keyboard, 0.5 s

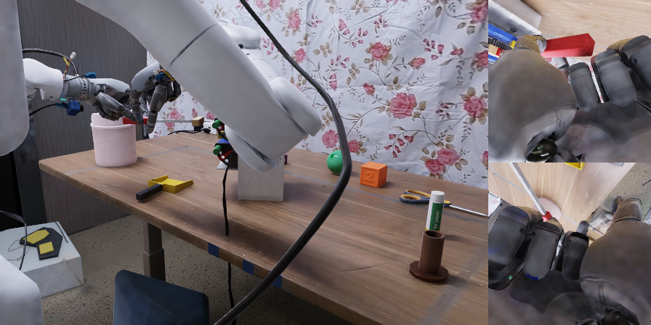R -221 194 965, -6 97 24, 49 24 -84, 41, tips -60 -143 231, -59 -194 231, -25 -142 131, -7 -151 124, 12 -154 121. L -259 209 1093, 64 77 -8, 15 -2 99, 14, tips -51 153 224, -51 176 225, -20 145 129, -1 149 123, 18 154 119. Camera 394, 0 28 96, 100 0 0

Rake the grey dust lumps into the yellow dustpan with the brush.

R> a20 f87 w24 i13 q17 l23 x1 L> d2 r19 w45 q2 j2 x14
